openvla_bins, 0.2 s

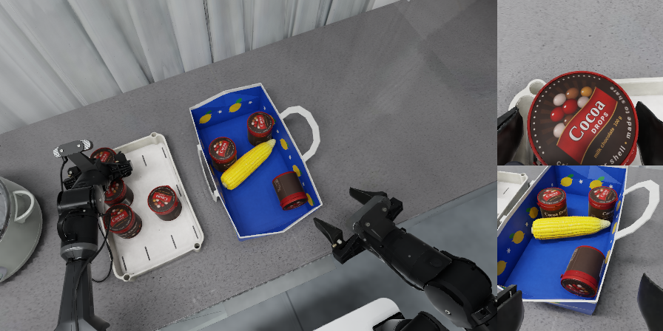R 161 78 613, -52 -38 76, 78 -58 24, 79. L -344 -5 807, -21 -34 92, 95 -29 11, 75. Camera 793, -1 -41 -91

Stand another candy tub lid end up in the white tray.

128 128 128 128 128 128 205 130 125 115 126 123 136 192
